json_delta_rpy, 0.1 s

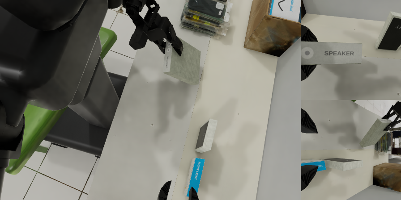R 394 -254 219, 1 82 -58, 100 -1 1, 59. L 272 192 163, 65 -19 -73, -76 -6 -65, 28. Camera 297 -231 969, -8 27 -96, 96 28 0

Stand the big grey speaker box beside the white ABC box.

{"left": {"position": {"x": 6.1, "y": -4.6, "z": -2.0}, "rotation": {"roll": -0.3, "pitch": 3.0, "yaw": -0.4}, "grip": 0.00}}
